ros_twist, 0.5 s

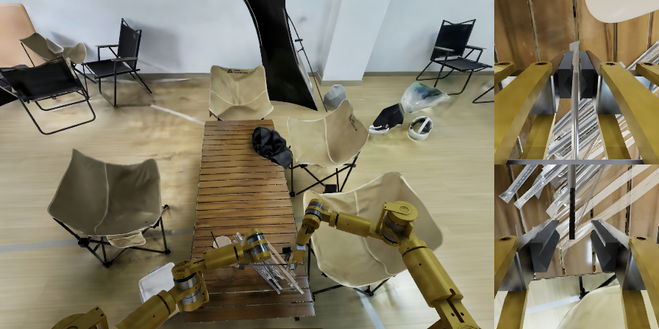R 428 -145 74, 1 10 -99, 100 -4 1, 35. L 436 82 54, 12 15 -98, 99 -3 12, 6. Camera -76 70 1252, 70 -2 -71, -1 -100 2

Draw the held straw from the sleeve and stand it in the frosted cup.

right_twist: {linear: {x: 0.004, y: -0.005, z: 0.000}, angular: {x: 0.02, y: -0.01, z: 0.01}}
right_gripper: {position: 0.015}
left_twist: {linear: {x: 0.000, y: 0.000, z: 0.000}, angular: {x: 0.00, y: 0.00, z: 0.00}}
left_gripper: {position: 0.000}
